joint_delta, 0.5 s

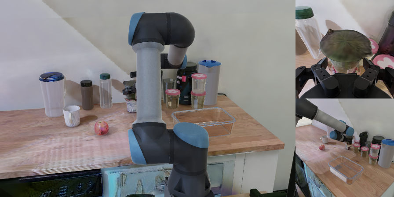R joints -191 -56 88 0 72 169, 743 72 112, 85 15 -50, 18 -98 1, 85. Camera -929 338 710, 92 -19 -35, -20 -98 0

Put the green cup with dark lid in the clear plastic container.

R505518481500504504500
